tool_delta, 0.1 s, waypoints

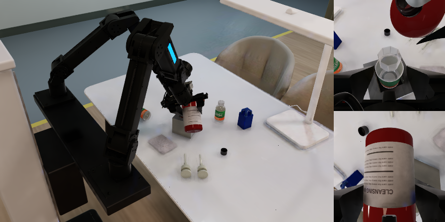R 102 721 1017, 41 89 20, -91 37 20, 63. L 84 766 1098, 52 62 -59, -75 1 -66, 57. Camera 871, 0 57 82, 100 0 0

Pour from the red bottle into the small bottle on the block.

R486494498498519477487 L500500499500500500501
